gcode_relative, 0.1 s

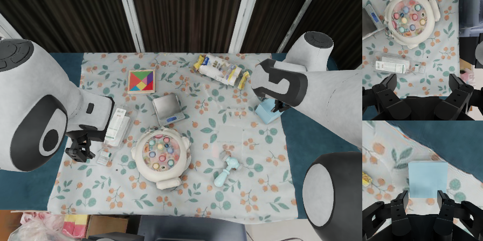R 602 -265 99, 0 3 -100, -79 -62 -2, 49. L 325 253 301, 0 1 -100, -100 0 0, 85. Camera 159 -7 857, 40 7 -91, 13 -99 -2

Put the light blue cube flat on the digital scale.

T1 G91 G1 X0.6 Y-2.9 Z-0.5 A-0.2 B0.0 C0.0 S84.7
